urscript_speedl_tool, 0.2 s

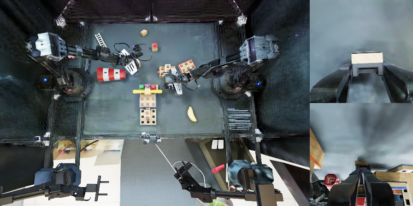R 57 990 281, -70 70 -14, 21 1 -98, 2. L -107 1011 432, 42 87 25, 51 0 -86, 31. Camera 1035, 1 98 19, 100 -1 0

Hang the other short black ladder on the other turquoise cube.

speedl(in_tool([0.000, 0.000, 0.000, 0.00, 0.00, 0.00]), a=5) # right
rq_move(247) # right
speedl(in_tool([0.010, 0.006, -0.012, 0.00, 0.00, 0.00]), a=5) # left
rq_move(179) # left
